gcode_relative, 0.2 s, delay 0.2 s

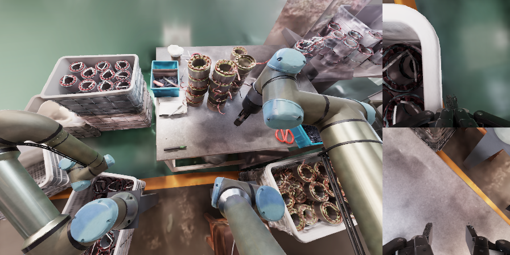R 341 -266 984, 0 -1 -100, -71 70 -1, 48. L 241 633 440, 1 0 -100, 98 -22 1, 0. Camera 73 7 1496, 42 -8 -90, -7 -100 5

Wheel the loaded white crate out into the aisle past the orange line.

T1 G91 G1 X0.0 Y0.0 Z0.0 A0.0 B0.0 C0.0 S48.5
T2 G91 G1 X-5.0 Y2.9 Z-0.3 A0.1 B0.0 C0.6 S0.0
